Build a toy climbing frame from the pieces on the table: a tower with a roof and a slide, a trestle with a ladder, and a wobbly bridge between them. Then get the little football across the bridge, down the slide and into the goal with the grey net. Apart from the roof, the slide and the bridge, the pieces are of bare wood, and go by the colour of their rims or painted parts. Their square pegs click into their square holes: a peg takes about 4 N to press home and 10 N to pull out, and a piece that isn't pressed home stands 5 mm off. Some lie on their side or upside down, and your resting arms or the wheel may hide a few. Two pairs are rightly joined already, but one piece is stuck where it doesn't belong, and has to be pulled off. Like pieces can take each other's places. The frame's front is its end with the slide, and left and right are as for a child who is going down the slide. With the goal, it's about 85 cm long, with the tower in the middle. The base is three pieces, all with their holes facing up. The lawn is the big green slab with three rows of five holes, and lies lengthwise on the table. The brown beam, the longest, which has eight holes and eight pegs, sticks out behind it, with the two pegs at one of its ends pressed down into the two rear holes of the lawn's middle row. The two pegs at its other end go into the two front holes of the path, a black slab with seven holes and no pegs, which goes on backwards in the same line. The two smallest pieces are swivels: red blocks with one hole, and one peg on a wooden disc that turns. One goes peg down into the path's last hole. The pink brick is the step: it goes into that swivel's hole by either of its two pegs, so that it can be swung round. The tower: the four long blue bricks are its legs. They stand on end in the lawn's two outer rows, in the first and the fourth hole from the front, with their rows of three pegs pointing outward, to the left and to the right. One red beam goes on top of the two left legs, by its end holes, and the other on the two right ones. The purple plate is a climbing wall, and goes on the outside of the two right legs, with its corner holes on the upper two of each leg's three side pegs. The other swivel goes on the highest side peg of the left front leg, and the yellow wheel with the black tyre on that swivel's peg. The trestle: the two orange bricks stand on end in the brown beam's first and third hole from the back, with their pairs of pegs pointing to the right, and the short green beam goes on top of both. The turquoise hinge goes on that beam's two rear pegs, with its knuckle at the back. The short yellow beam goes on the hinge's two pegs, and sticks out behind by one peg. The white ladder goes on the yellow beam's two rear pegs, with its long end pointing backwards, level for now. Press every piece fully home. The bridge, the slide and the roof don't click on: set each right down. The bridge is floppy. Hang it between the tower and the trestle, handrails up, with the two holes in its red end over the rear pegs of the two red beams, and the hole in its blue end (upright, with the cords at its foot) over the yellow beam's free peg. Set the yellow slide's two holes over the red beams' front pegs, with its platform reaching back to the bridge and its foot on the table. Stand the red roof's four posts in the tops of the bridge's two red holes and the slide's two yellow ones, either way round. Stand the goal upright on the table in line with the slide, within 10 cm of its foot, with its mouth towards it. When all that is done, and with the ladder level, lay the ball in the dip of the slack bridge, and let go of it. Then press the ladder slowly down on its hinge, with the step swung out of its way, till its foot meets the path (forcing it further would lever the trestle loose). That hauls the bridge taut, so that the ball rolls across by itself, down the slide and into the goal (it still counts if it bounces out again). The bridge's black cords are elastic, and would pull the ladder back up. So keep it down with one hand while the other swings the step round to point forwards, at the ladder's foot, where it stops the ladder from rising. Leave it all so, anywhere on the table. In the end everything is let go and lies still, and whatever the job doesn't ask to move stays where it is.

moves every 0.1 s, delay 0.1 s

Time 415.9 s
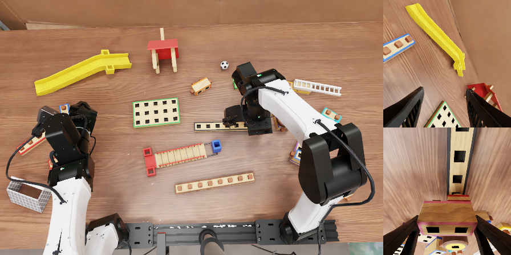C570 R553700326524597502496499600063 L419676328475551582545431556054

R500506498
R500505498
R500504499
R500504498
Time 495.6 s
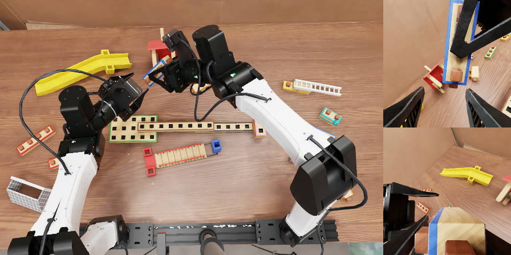C570 R475652344415546527548546575043 L462657340555528579568539438053

L426503483490464500500
R495503494502496496490 L416515484488456499500
R490506488504493492490 L411522483487452498500
R478520474510484482490 L410530479487450498500
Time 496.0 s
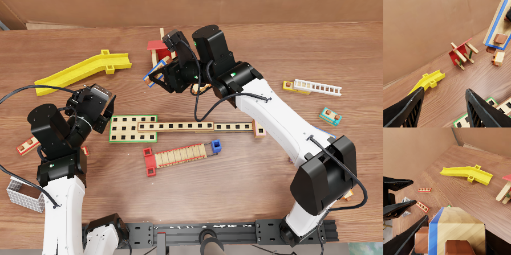C570 R475653343416549524548544576043 L435658332517536592588536469053

R468532463516476474490 L410534475488450497500
R464548457522468470490 L415539471488452498500
R466557458526463469490 L420541469489454498500
R474562464524464472490 L439536475492464499500
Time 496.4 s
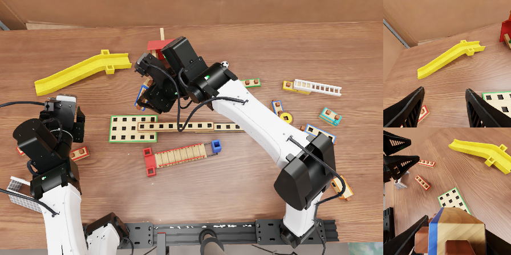C570 R464666326429570506531523592043 L409667324473546584593535511053

R479562469522466475490 L454531480493472499500
R487553479517475481490 L474520487495483499500
R491545487513482486490 L485512492497490499500
R497534497508490491490 L492507496499494499500
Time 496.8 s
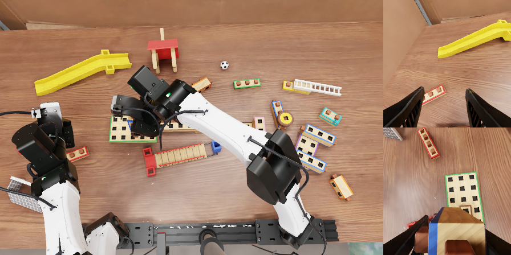C570 R458683317444583499506505600043 L399673320457550575589537527053

R501529503505495494490 L495507497499496498500
R502523505503498496490 L496508498499497498500
R505521504501499496490 L497507498498498498500
R507519501500500496490 L498506498
